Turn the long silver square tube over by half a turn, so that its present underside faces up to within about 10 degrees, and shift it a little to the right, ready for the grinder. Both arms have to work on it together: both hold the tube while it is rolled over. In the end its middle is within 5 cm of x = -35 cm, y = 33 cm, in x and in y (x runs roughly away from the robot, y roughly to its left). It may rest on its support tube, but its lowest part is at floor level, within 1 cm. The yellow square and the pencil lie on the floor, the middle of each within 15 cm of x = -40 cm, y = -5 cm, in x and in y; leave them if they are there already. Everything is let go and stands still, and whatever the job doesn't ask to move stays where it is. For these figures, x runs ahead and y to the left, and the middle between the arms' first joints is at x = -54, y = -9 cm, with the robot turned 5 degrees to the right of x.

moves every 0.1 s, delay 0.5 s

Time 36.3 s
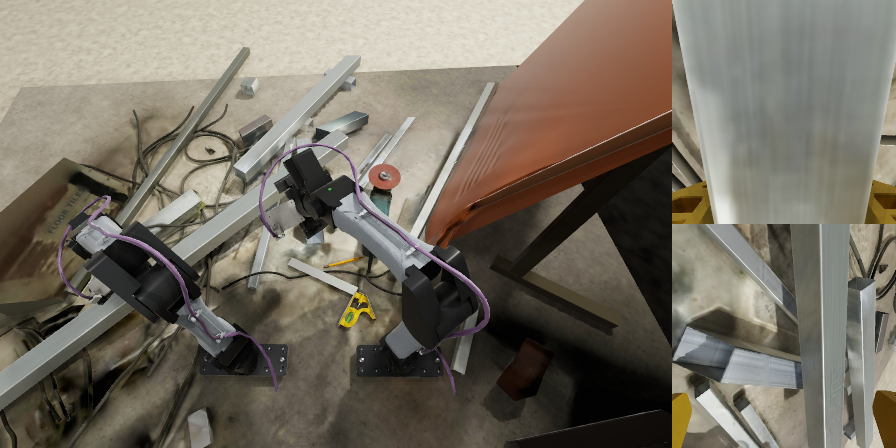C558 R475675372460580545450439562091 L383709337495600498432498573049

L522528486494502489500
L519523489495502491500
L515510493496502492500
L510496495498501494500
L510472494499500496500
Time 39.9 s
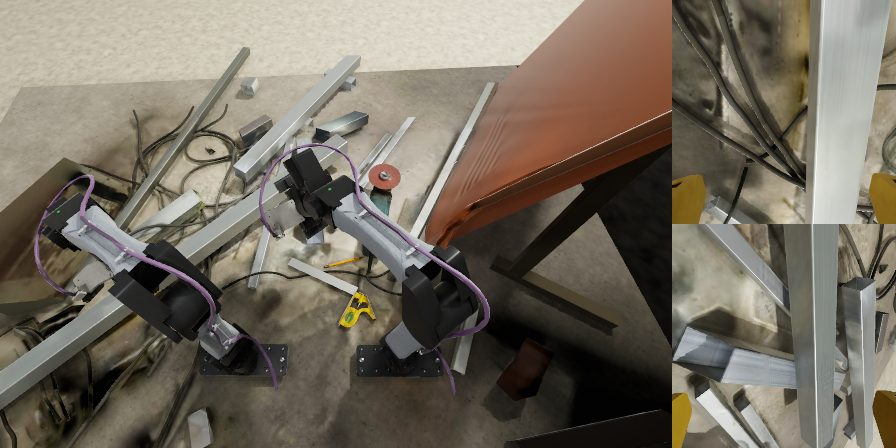C558 R475675372460580545450439562091 L392686330498600497434501575079

done
